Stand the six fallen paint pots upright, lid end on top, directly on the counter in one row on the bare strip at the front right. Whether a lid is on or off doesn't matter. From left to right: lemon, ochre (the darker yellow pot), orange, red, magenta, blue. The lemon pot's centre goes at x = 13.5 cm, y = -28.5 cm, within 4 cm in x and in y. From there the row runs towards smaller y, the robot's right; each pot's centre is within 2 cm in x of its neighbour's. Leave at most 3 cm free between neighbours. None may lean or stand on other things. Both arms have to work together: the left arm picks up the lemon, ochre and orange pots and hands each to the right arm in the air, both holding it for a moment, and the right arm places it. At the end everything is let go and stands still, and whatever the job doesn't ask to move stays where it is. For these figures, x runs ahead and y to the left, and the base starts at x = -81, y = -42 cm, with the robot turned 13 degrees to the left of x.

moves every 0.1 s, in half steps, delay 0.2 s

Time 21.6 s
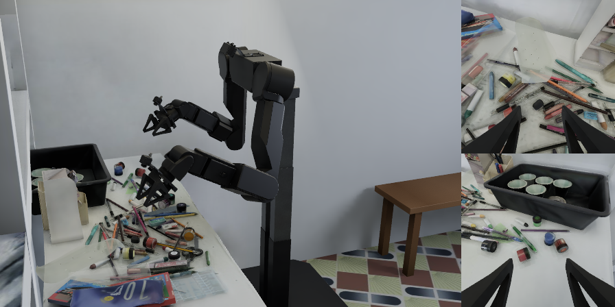C520 R417659754435542437431500572060e499680827 L432666606437565458439492579046e527673651

L475518481511468491500
L479520480510466491500
L479522482510466491500
L482524485510466491500
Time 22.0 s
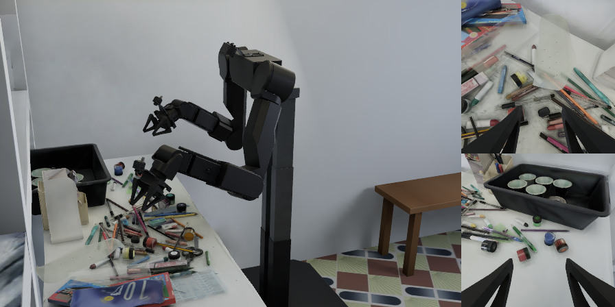C520 R417659754435542437431500572060e499680827 L430667600452570447421492560046e515672654

L482526485510466491500
L484526486510466491500
L486528487510466489500
L487528487510466489500
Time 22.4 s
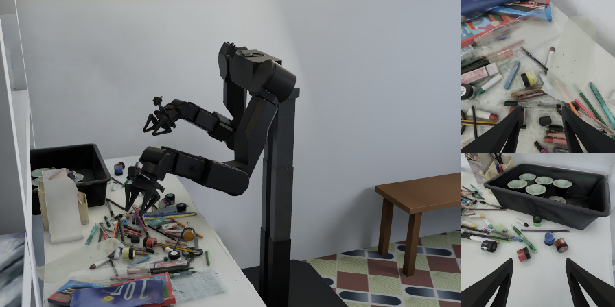C520 R417659754435542437431500572060e499680827 L429670596471574440407493536046e503669656

L490530486511466491500
L493536485510466491500
L498540482510468491500
L497534490509482492500
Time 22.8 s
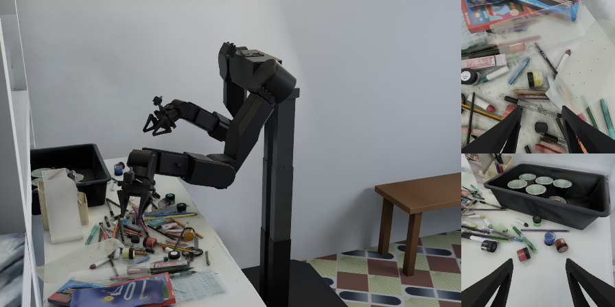C520 R417659754435542437431500572060e499680827 L427673593489578438401496512046e492664658

L499528491506494494500
L501526490503496497500
L501524490e489496509
L501518492e489494509
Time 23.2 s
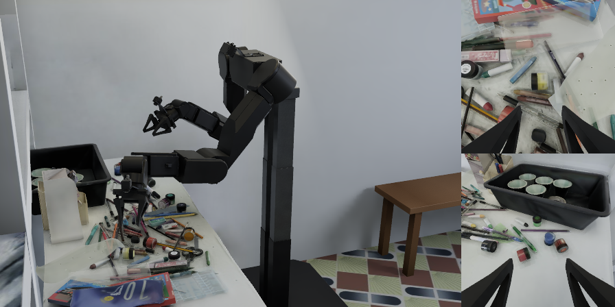C520 R417659754435542437431500572060e499680827 L427678591499580439400499501046e486660658

L498518495
L498520493503498497500
L501520492
L499512496
